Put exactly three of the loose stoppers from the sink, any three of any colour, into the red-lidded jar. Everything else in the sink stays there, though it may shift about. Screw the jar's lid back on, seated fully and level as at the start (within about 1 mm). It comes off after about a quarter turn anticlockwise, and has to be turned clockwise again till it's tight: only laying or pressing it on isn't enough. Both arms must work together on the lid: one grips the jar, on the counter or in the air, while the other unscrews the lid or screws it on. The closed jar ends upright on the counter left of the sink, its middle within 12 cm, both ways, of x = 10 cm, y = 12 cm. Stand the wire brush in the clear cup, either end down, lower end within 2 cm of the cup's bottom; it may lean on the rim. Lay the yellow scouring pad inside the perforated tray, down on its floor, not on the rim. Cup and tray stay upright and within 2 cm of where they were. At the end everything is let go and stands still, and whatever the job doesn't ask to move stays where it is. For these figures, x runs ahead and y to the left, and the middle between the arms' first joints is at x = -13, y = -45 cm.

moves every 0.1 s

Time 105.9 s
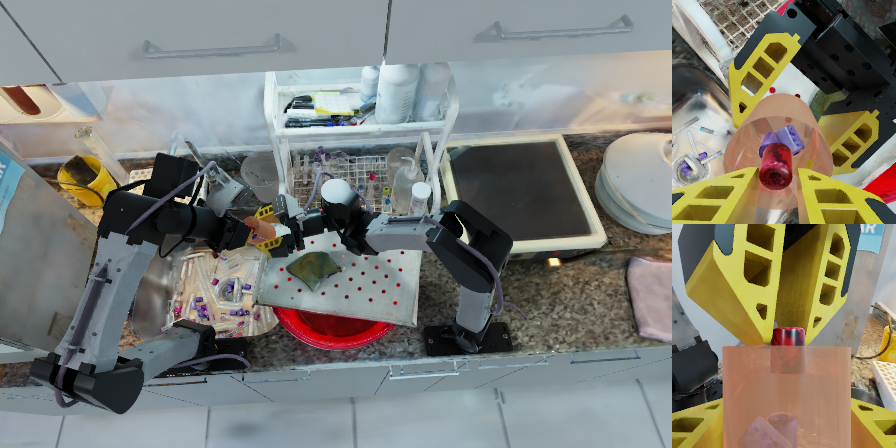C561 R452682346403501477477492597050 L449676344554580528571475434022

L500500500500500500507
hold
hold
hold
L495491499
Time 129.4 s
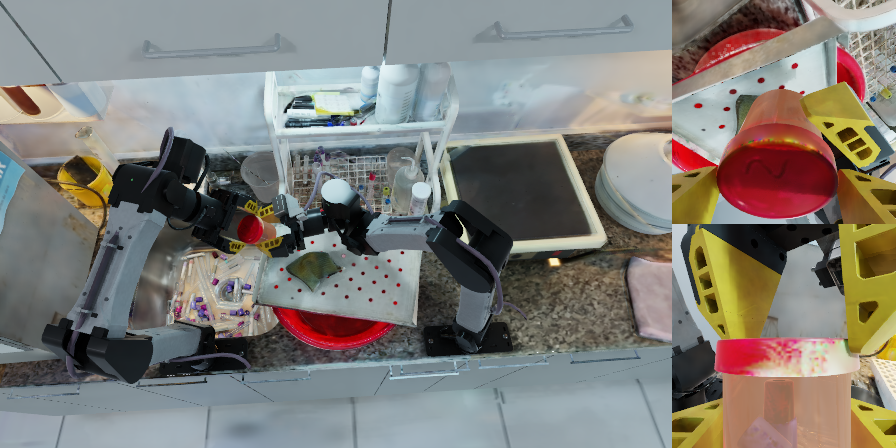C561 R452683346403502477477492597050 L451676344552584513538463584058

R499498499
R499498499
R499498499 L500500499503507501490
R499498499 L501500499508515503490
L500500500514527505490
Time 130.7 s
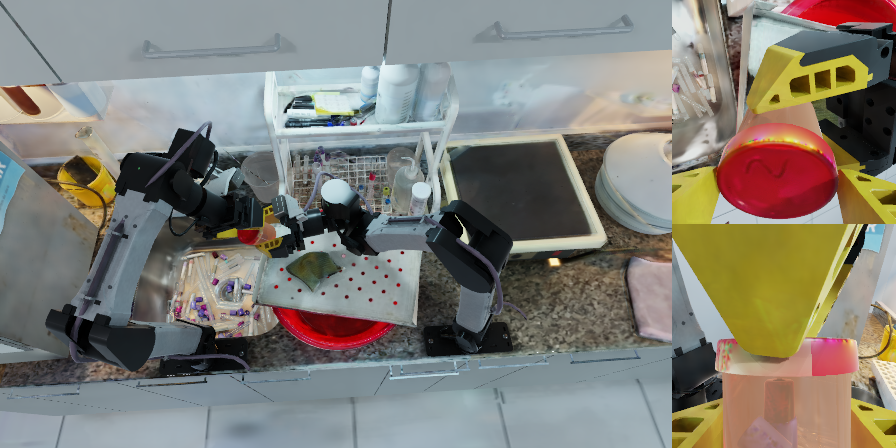C561 R452683346403502477477492597050 L450676344547588508588454491058

L498500501524542511490
L497500501520535510490
L497500502516529509490
L497500502513522508490
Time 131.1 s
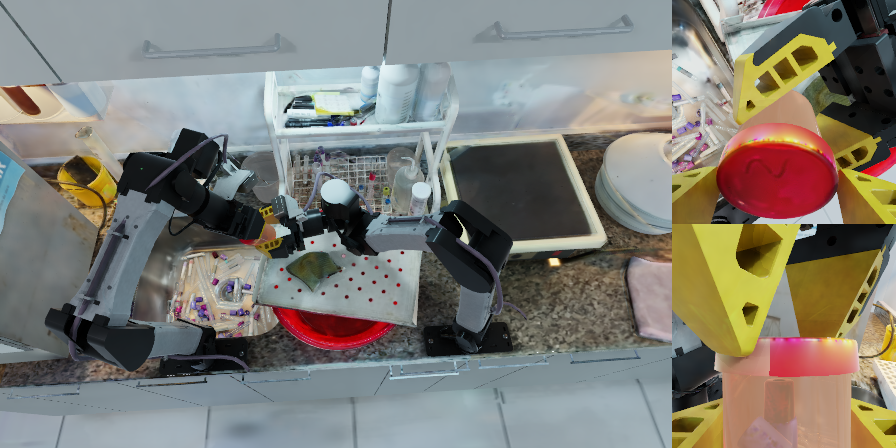C561 R452683346403502476476492597050 L450677344544589509582464456058

R500499502 L497499502511517507490
R500499501 L497499502508512506490
R500498501 L497499502506508505490
L497499502505506504490
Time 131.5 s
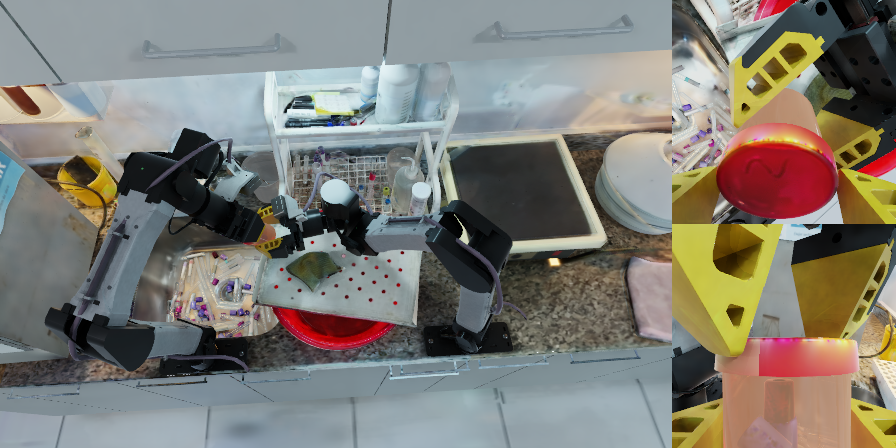C561 R452683346403502477477492597050 L450677344543590509579467449058

L498499502505506504490
L498499501505506504490
L498499501505506504490
L498499501504506504490
L498500501504505503490
L499500500503505503490
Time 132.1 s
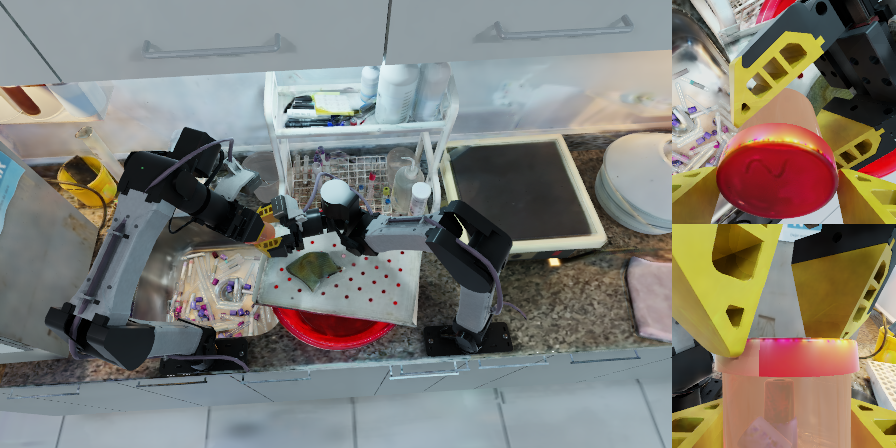C561 R452683346402502479478490597050 L450676345542590510579469447058

L499500499502504502490
R501500498498498499490 L499500499502504502490
R501500498497498499490 L499500499501503501490
R501500498497498499490 L499500499501503501490
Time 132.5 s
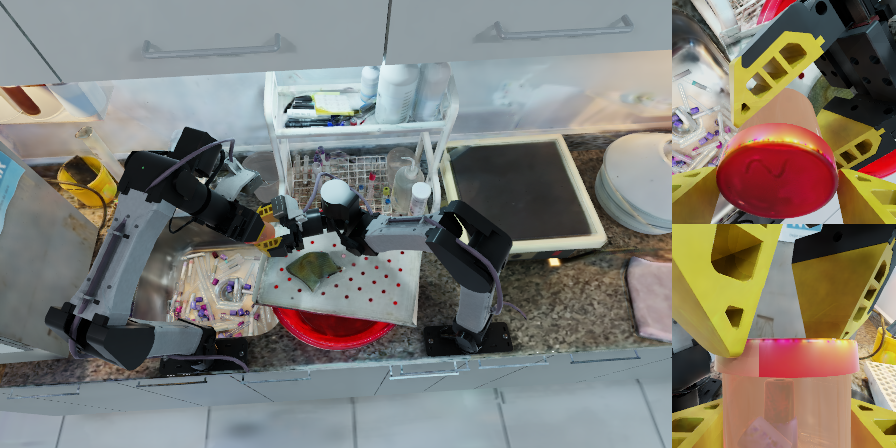C561 R452682347402502479479489597050 L450676345542590510579470446058

R501500498497498499531 L499500499501503501490
R501500498497498499531 L499500499501503501490
R501501499500500499521
R502507504503503499500 L500498502496490496490
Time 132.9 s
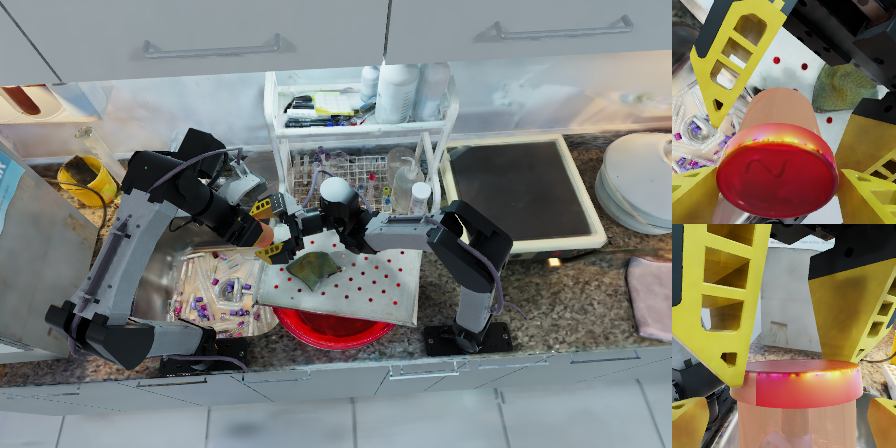C561 R452680345404500474474496596080 L449677345538592510572477434058

R501508505505504499500 L501497501495488496490
R501508505505504499500 L502497500495488496490
R501507505504504500500 L502497500495489496490
R501506504503503500500 L502498500496490496490
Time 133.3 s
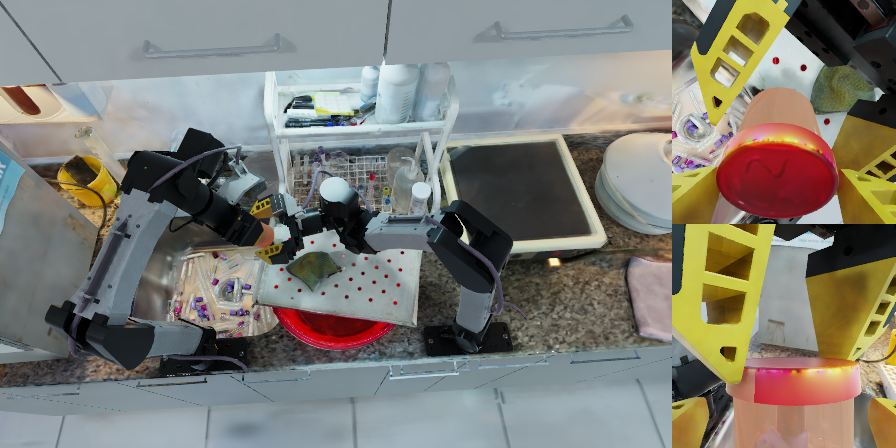C561 R452681345403501475475493597080 L449677345539592510573475437058

R514507505502503499500 L490501500497492497490
R527506506 L477505500498494498490
R544502509 L459510505502496503490
R556499511 L449512507506499508490
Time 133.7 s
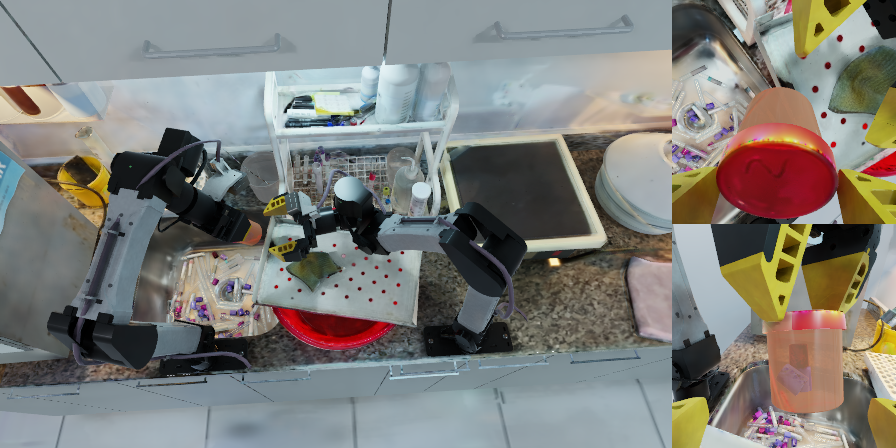C561 R461682349402503480480492598080 L440678347539591513580474446058

R555499507500497501500 L433514509509501514490
R550501502500495501500 L420516508509503520490
R540503499499494500500 L412518506506506523490
R535505498498494499500 L410519504503509524490
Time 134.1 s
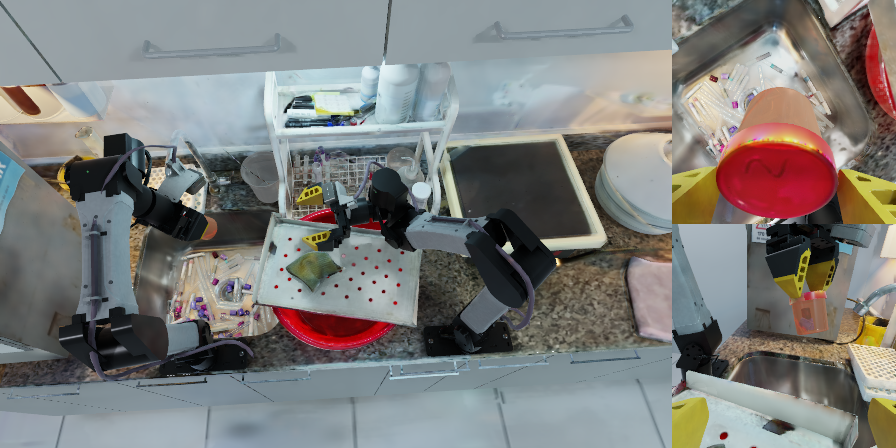C561 R477681353402501481481491598080 L414681351523595522586491449058

R526504496498494499500 L411523504498514524490
R520504495498494499500 L411526506494517523490
R511505494498495499500 L414532510490524523490
R506506494498496499500 L415533514488530523490
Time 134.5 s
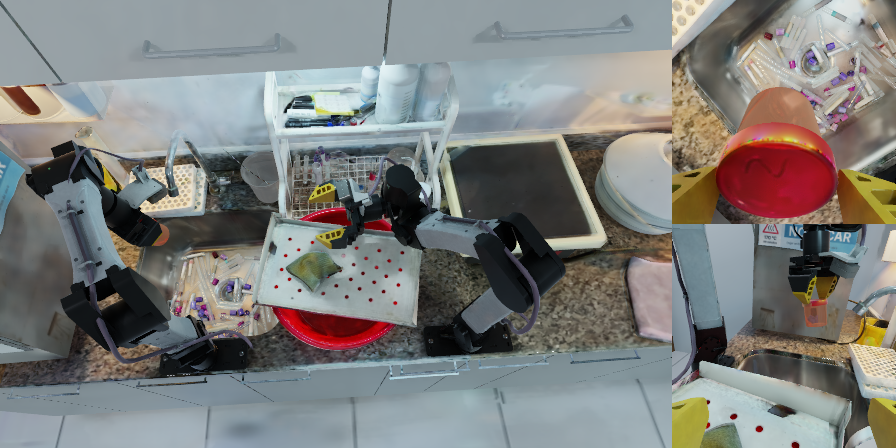C561 R483680353402501479479490597080 L386691354507599514579503439058

R503507495498497499500 L421538521487534521490
R503506496498497499500 L425543524486536518490
R502505497498498499500 L436550527486533513490
R502505497498498499500 L444555529487530509490
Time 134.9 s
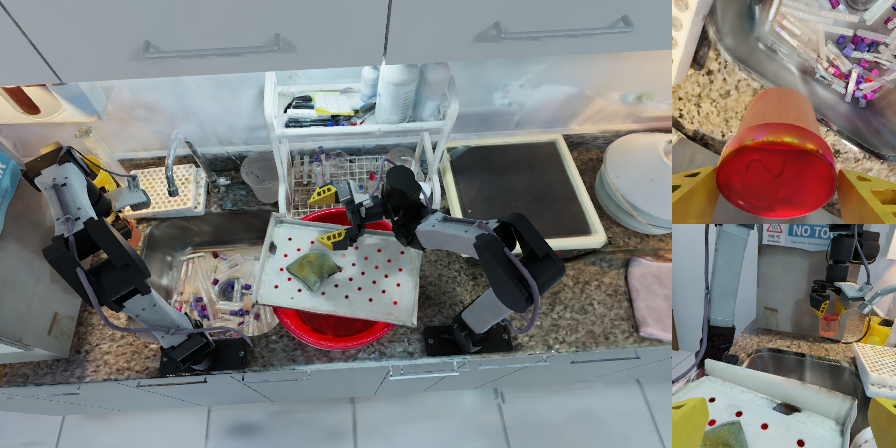C561 R483681353403501478478491597080 L363707364496600502556503417058

R502504498 L458550523489524506490
R501503499 L468544517492519505490
L481531507495512504490
L490523502497506504490
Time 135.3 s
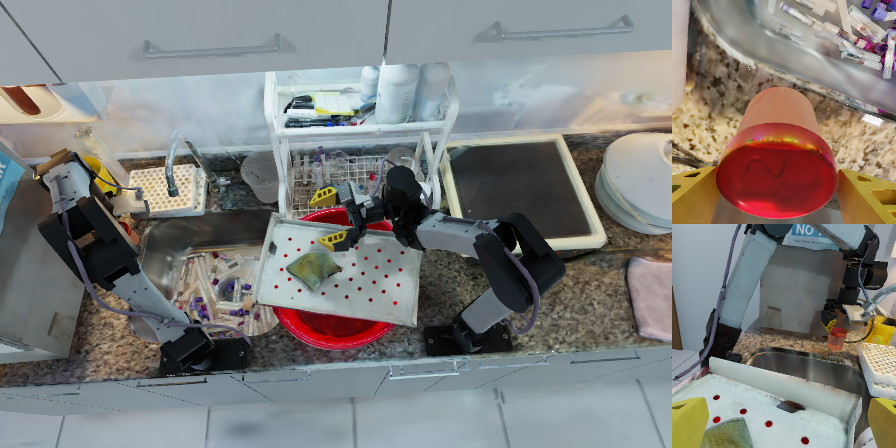C561 R483681352403501476476491597080 L354722370494600497540500408058

L496517496497503503490
L499517493496501502490
L500516493496501501490
L499516494496500501490
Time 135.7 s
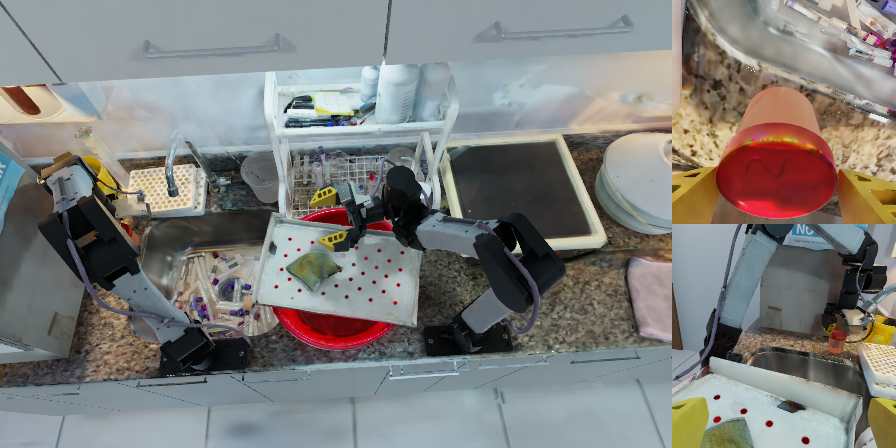C561 R483681352403501476476491597080 L354725370492600498538501408058

L500514493496500501490
L500512493496500501490
L500510493496500501490
L499508494496500501490
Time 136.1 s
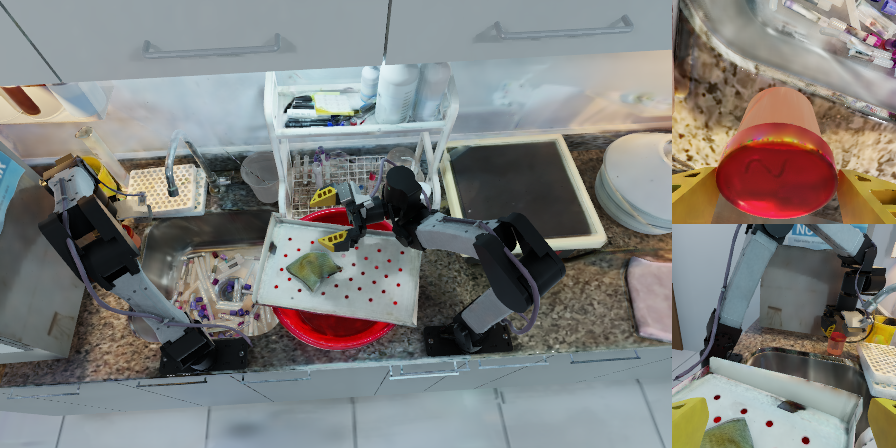C561 R483681352403501476476491597080 L354726370492600498538501407058

L499508494496500501490
L499508495496500501490
L500508495497500501490
L500505497
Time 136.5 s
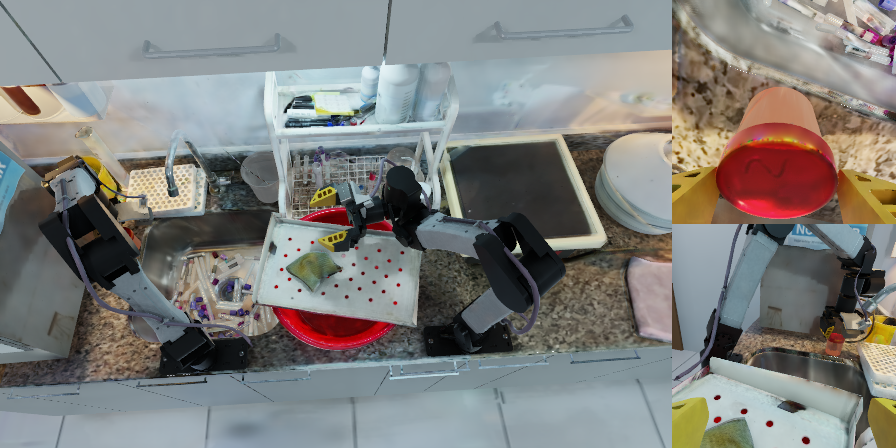C561 R483681352403501476476492597080 L353727369492600495538499408058

L500502498
hold
hold
hold
hold
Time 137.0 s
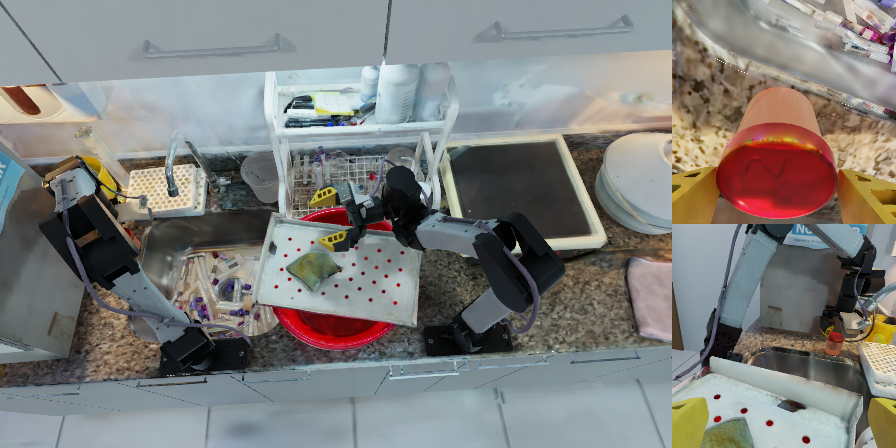C561 R483682352403501476476492597080 L353728369491599495538499408058

L501501499500500499524
L501501499500500499524
L501500500500500500516
L499498502
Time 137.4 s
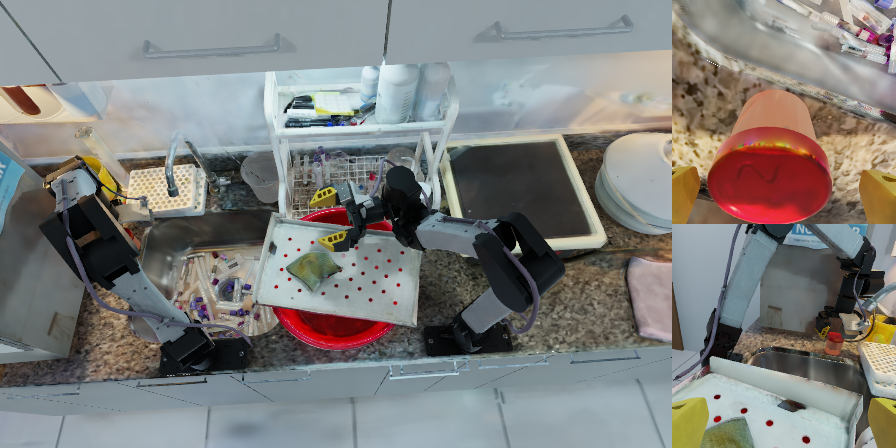C561 R483682352403501476476492597080 L354728368492599494538498408080

L499498502
L499498502
L499498502
L499498502
L495490507503500502500
L492481512505500503500
L493464511506500504500
L497452508506500504500
L511453491502500501500
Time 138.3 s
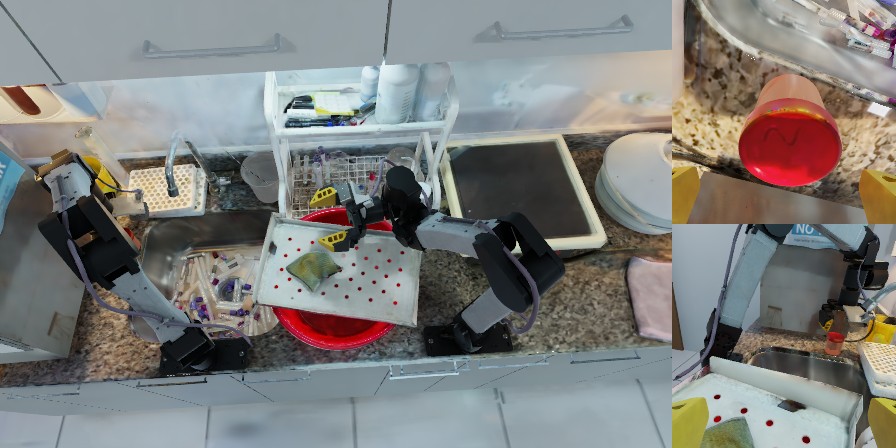C561 R483682352403501476476492597080 L353722369491599495538499408080

L521454479500500500500
L520459479
L515466486503499502500
L511480491
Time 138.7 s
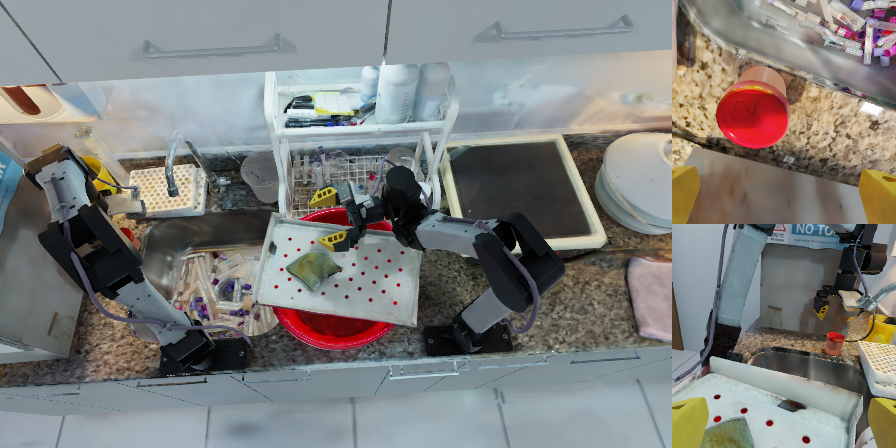C561 R483682352403501476476492597080 L357712364491599495538498408080

L509489494
L507491496
L507491496
L507491496
L507491496
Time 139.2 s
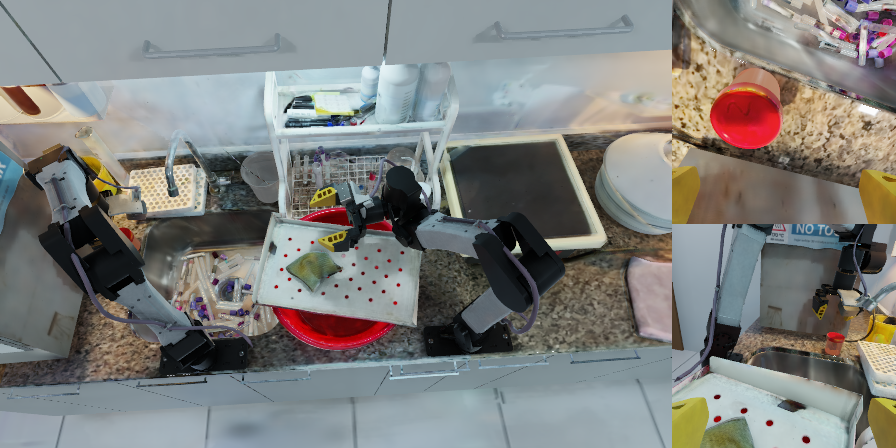C561 R483682352403501476476492597080 L358711363492599494538498408080

L505491498
L503494499
L501498499
hold
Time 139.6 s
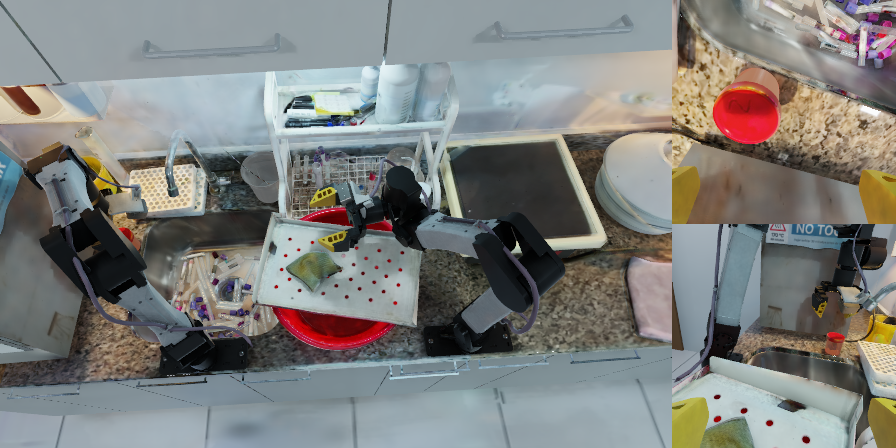C561 R483682352403501476476492597080 L359709363491599495539499408080

hold
hold
hold
hold
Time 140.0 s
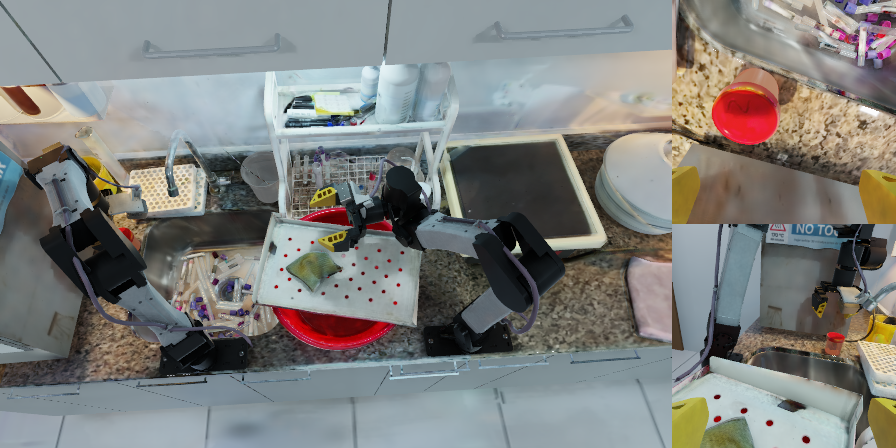C561 R483682352403501476476492597080 L359709363491599495539499408080

hold
hold
hold
hold
